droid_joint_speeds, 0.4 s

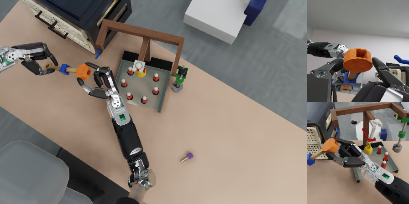R joints -58 -7 33 -68 -41 -18 6, 420 87 223, 2 85 52, 99 -10 13, 48, tips 22 10 163, 10 69 151, -2 34 79, -16 33 80, -26 24 71. L joints -51 66 -37 -94 26 27 -26, 409 208 158, 5 -60 -80, 100 3 4, 13, tips -23 31 158, -10 53 146, 2 34 81, 17 32 80, 27 23 72. Camera 226 -231 1097, 21 8 -97, 39 -92 1

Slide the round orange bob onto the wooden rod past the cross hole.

[-0.08, 0.18, 0.04, 0.26, 0.08, -0.14, -0.01, 1.00, 0.000, 0.000, 0.000, 0.000, 0.000, 0.000, 0.000, 0.000, 0.000, 0.000, 0.000, 0.000, 0.000, 0.000, 0.000, 0.01, 0.00, 0.00, 0.00, 0.00, -0.01, 0.00, 1.00, 0.000, 0.000, 0.000, 0.000, 0.000, 0.000, 0.000, 0.000, 0.000, 0.000, 0.000, 0.000, 0.000, 0.000, 0.000]
